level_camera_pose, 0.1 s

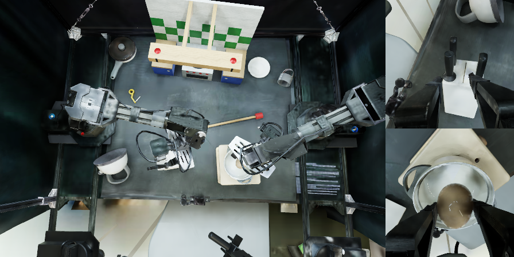R 168 828 37, 1 100 -1, 75 -1 -66, 41. L -97 827 43, -57 75 -34, -38 13 91, 31. Camera 1029, -1 98 18, 100 1 0
R542707259501600499575499434041 L476707261443575466462513591031

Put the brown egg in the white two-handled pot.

R541717257501600500576499435000 L475704260445576465463515592031
